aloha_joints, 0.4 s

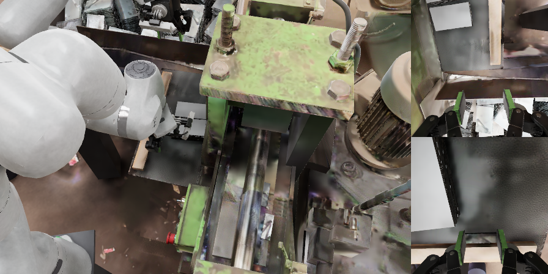R joints 20 16 27 -147 -22 160 87, 277 38 30, 1 -1 -100, -32 -95 1, 48. L joints -30 -34 27 -158 19 126 91, 352 284 224, 1 0 -100, -95 32 -1, 59. Camera 347 -490 974, 7 48 -87, 99 -14 0
[-0.532, -0.587, 0.480, -2.759, 0.338, 2.202, 1.583, 0.68, 0.344, 0.274, 0.480, -2.571, -0.390, 2.786, 1.513, 0.55]

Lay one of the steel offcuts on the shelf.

[-0.532, -0.587, 0.480, -2.759, 0.338, 2.202, 1.583, 0.68, 0.392, 0.338, 0.435, -2.539, -0.430, 2.817, 1.584, 0.09]
